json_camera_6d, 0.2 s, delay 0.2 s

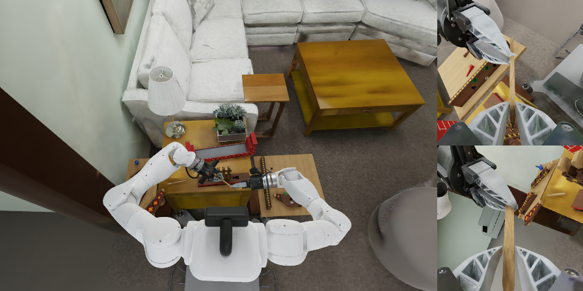R 80 219 1202, -97 17 15, 17 13 98, 22. L 10 176 1220, 68 49 54, -58 81 0, 5. Camera 1389, -1 -50 -87
{"right": {"position": [0.080, 0.219, 1.202], "rotation": [-0.146, -0.978, 0.150, 0.168, 0.125, 0.978], "gripper": 0.022}, "left": {"position": [0.010, 0.176, 1.220], "rotation": [0.440, 0.318, -0.840, -0.584, 0.812, 0.001], "gripper": 0.005}}

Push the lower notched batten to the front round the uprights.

{"right": {"position": [0.099, 0.216, 1.200], "rotation": [-0.147, -0.978, 0.149, 0.170, 0.123, 0.978], "gripper": 0.022}, "left": {"position": [0.009, 0.175, 1.220], "rotation": [0.441, 0.319, -0.839, -0.584, 0.812, 0.002], "gripper": 0.000}}
